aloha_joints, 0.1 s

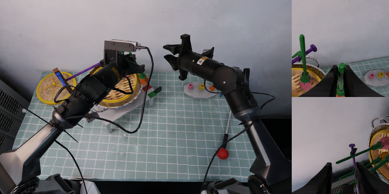R joints 19 83 -90 34 38 64, 399 -86 423, 72 61 -34, -37 -9 -93, 27. L joints -40 86 -92 27 38 -41, 389 38 409, 84 -35 -41, -31 -94 16, 7. Camera -17 -15 849, 50 1 -87, 1 -100 0
[-0.699, 1.508, -1.610, 0.465, 0.663, -0.715, 0.07, 0.336, 1.443, -1.566, 0.585, 0.655, 1.123, 0.27]

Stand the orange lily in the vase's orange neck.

[-0.712, 1.559, -1.577, 0.418, 0.456, -0.775, 0.00, 0.352, 1.316, -1.411, 0.768, 0.487, 0.975, 0.27]
